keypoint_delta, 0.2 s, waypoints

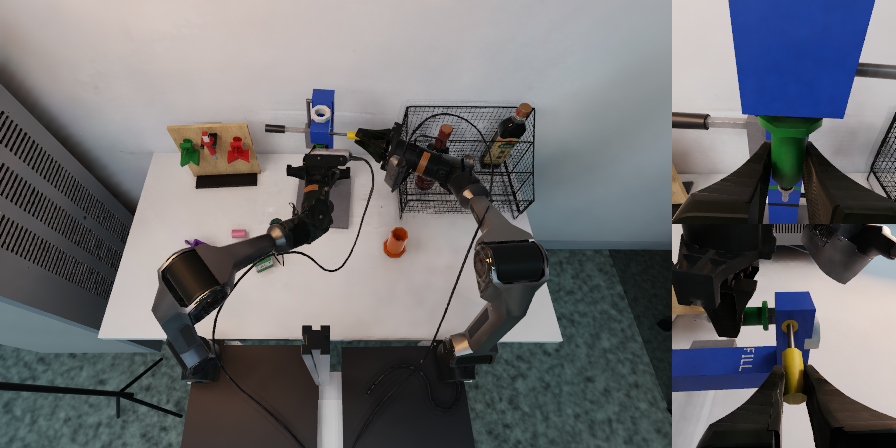R 68 620 533, -91 -5 42, 4 -100 -3, 15. L -24 683 547, 5 18 98, 100 0 -5, 20. Camera 965, 2 89 46, 100 -2 0

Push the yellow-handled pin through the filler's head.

R500500500501487500500512501 L500492500487499501513499499
